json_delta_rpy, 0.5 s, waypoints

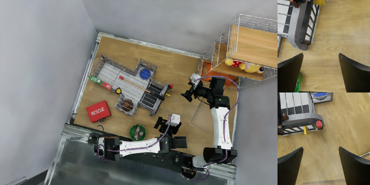R 439 -143 199, 28 75 -60, 93 -38 -3, 80. L 226 -67 157, 79 2 -61, -2 -100 -6, 79. Camera 172 93 1117, 19 4 -98, 23 -97 0

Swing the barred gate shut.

{"right": {"position": {"x": -0.3, "y": -0.5, "z": 5.0}, "rotation": {"roll": 0.1, "pitch": -0.6, "yaw": 0.2}}, "left": {"position": {"x": -4.0, "y": -7.5, "z": 1.6}, "rotation": {"roll": -2.5, "pitch": 1.0, "yaw": -0.7}, "grip": 0.98}}
